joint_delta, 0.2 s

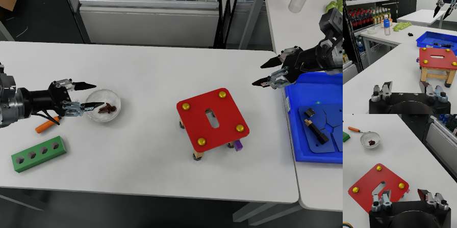R joints 67 45 -109 79 78 -27 -51, 602 -183 295, 25 53 -81, 91 -42 0, 60. L joints 21 -15 11 -96 -55 25 47, 543 246 240, 46 -73 -50, -85 -53 -1, 59. Camera 167 14 896, 45 3 -89, 7 -100 0

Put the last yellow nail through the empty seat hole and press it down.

done
